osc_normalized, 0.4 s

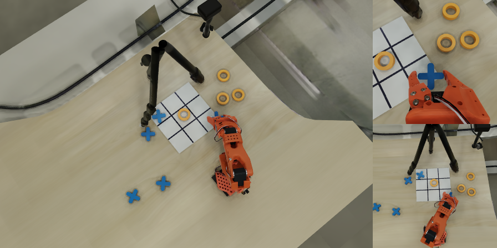R 157 -89 41, 48 -29 -83, -54 -84 -1, 45. Camera -36 199 1166, 21 -16 -96, -62 -78 0

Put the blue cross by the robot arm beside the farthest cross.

[0.097, 0.108, -0.007, -0.007, -0.011, 0.146, 0.75]
